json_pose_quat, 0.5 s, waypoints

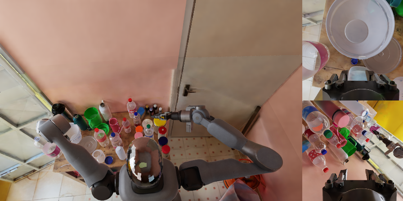R 381 -69 432, 33 84 -43, -54 54 64, 44. L 353 583 159, -4 -4 -100, 18 -98 3, 41. Camera -157 -23 1407, 56 -3 -83, -9 -100 -2
{"right": {"position": [0.381, -0.069, 0.432], "rotation": [0.292, -0.169, 0.828, 0.448], "gripper": 0.044}, "left": {"position": [0.353, 0.583, 0.159], "rotation": [0.017, 0.996, 0.089, -0.021], "gripper": 0.041}}

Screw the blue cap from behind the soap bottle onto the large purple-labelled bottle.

{"right": {"gripper": 0.045}, "left": {"position": [0.346, 0.584, 0.047], "rotation": [0.005, 0.993, 0.115, -0.025]}}
